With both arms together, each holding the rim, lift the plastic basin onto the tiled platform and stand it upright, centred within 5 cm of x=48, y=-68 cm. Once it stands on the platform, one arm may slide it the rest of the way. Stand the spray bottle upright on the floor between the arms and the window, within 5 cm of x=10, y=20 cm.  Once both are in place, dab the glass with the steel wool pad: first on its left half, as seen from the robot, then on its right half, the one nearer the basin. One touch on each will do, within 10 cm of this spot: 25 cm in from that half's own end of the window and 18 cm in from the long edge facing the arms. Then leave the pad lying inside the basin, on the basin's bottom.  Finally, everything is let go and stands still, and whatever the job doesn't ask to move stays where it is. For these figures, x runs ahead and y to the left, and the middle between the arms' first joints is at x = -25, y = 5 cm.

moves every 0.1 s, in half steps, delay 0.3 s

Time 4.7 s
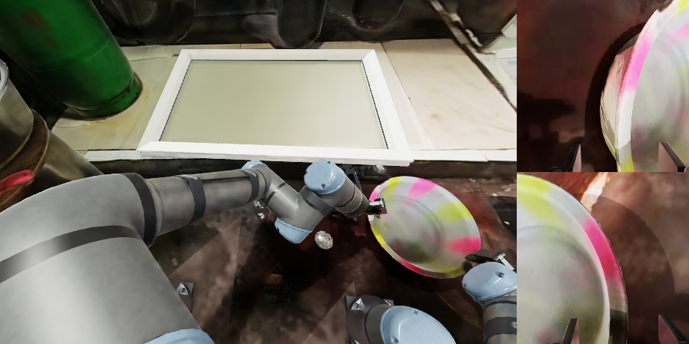C561 R641663264505592538556529423065 L579663298561579496579439494064

R500516506 L509514499
R499508502 L504508500
R499504502 L503504499
hold
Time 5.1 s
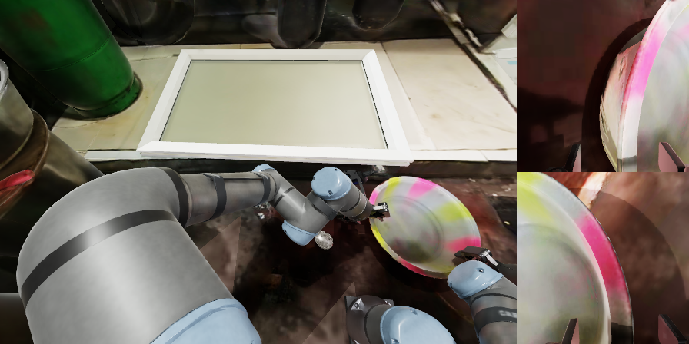C561 R641668266505592538556529423065 L583668298561579496579439494064

hold
hold
hold
hold
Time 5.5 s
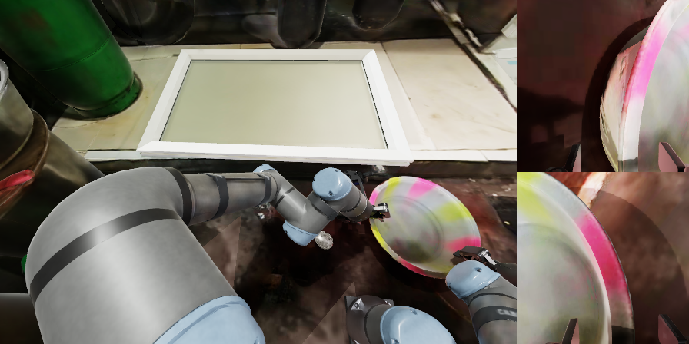C561 R641669266505592538556529423065 L583668298561579496579439494064

R501500498500500500460 L499500502500500500460
R502500501500500500460 L499500502500500500460
R501500498500500500460 L499500502500500500460
L500500500
R500498500500500500460 L500500500500500500460
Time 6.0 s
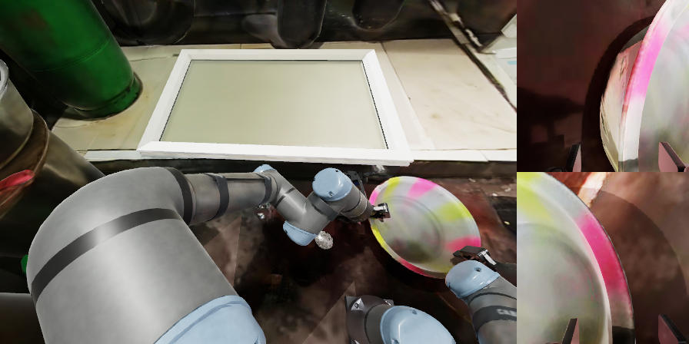C561 R641669266505592538556529423065 L583668298561579496579439494064

R500498500500500500461 L500500500500500500460
R500498500500500500475 L500500500500500500475
R500498500502500501476 L500500500500500500476
R501498503502500501483 L498500499500500500480
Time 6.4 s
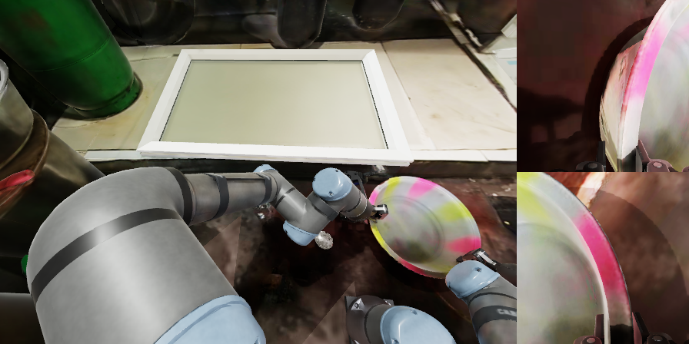C561 R641669266505593538556529422025 L583668298561579496579438494024

R502500501500500500484 L498502499499500502484
R506478507500498500484 L501482503499500502484
R509458510 L504460506499498502484
R516414519 L512414515
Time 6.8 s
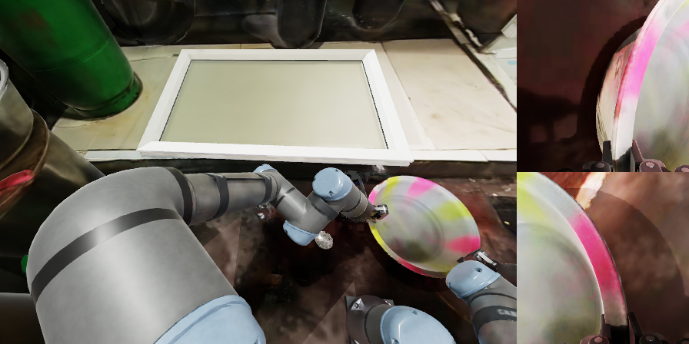C561 R641669266504592538556529423017 L584668298562579496578438494016

R524376528 L520374522500496500490
R534346540500496500490 L529344532
R544328548500494500490 L535326538500494500490
R560332569500492500490 L549330557500492500490
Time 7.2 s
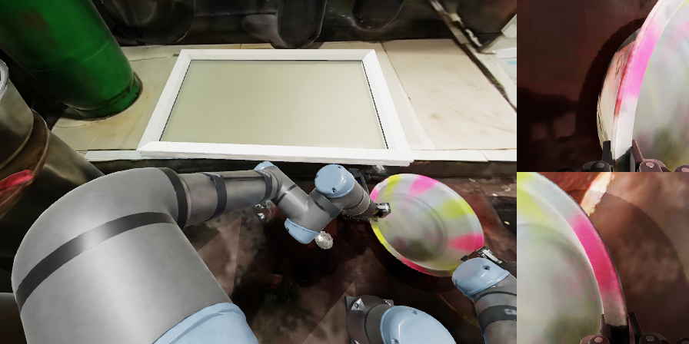C561 R642663268504592538557529423017 L585662299561579496579439495016

R574340587500490500490 L564338570502490501490
R595370612500488500490 L581366592502488501490
R609396632500486500490 L595390606502486501490
R624430648498486499490 L607426620500484500490
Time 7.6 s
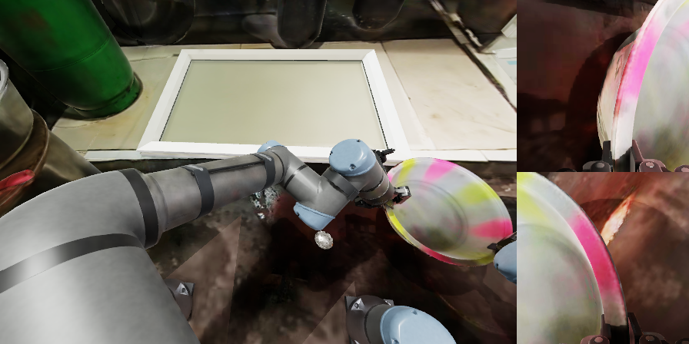C561 R648643274503592538559530425017 L590643304561579497579439497016

R631456659498484499490 L614452630500484500490
R633476671498484499490 L616472637500482500490
R633488677500484500490 L616484643500482500490
R628496686500482500490 L609492649500482500490
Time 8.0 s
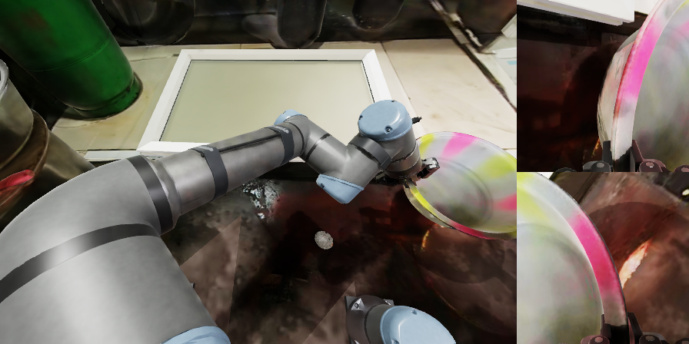C561 R661630291500592538563530428017 L601630317561579501579439501016

R621502692501482498490 L603498653500482500490
R611506697501482498490 L596504657500482500490
R602510702501482498490 L588508660500482500490
R593514705500482500490 L578510663500480500490
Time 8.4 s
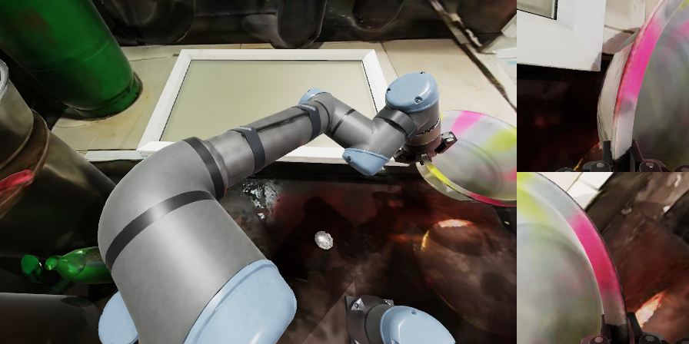C561 R677629312498592538568530433017 L615628334561579505579439507016

R585516708500480500490 L571512665500480500490
R578518710500480500490 L564514667500480500490
R574520711500480500490 L560516667500480500490
R563532692498482499490 L552528654500482500490
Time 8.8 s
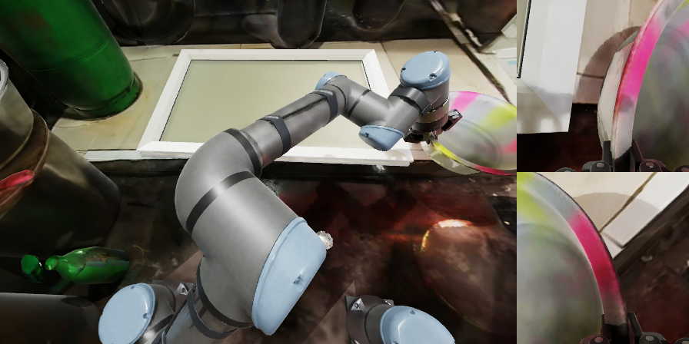C561 R688629333496592538572530437017 L625629351561579509578439512016

R556544676498484499490 L547540639500482500490
R538562627498488499490 L532558599502488501490
R525576584500492500490 L521572565502492501490
R513574545 L510570536
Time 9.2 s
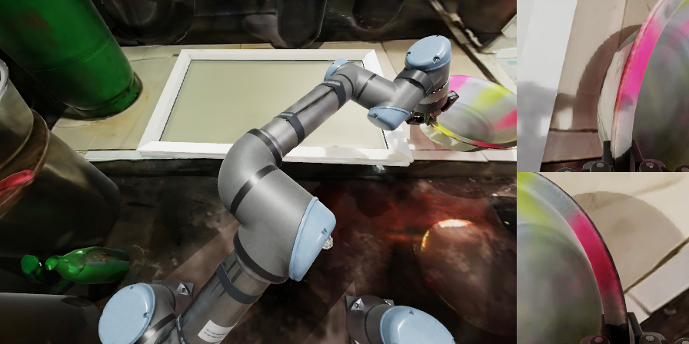C561 R698632361492592538577530444017 L634632373560579514577439519016

R508566524 L504562518
R504546512 L501542509
R502532505 L500528504
R502520501 L499516504
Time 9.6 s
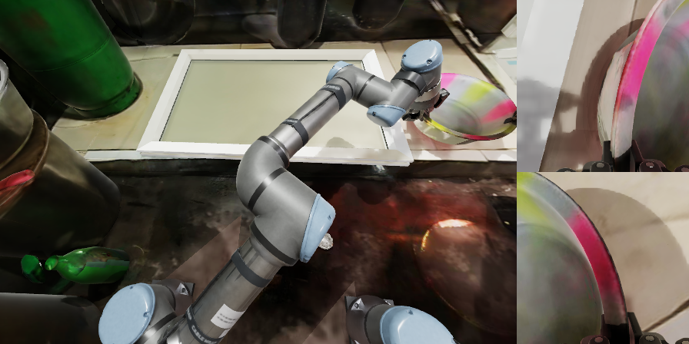C561 R701640370491592537579530447017 L636640380559579517576439521016

R500512500 L499508502
R500508500 L499504502
R501506498 L499504502
R501506498 L497504501
